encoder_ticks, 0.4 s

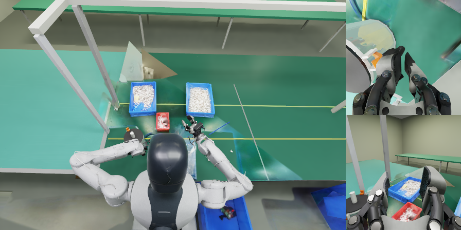R joints -62 -34 56 -117 -34 -2 -16, 482 -124 464, 68 62 38, 67 -74 0, 54. L joints 9 -29 4 -126 30 5 -66, 343 191 173, 27 -9 -96, -88 -43 -20, 0. Camera -108 -20 1408, 55 -1 -84, 2 -100 2
1347,1657,2687,717,1665,2028,1868,54,2156,1721,2097,615,2390,2101,1295,0

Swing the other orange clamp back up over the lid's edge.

1347,1657,2687,717,1665,2028,1868,55,2133,1742,2079,631,2363,2061,1294,0
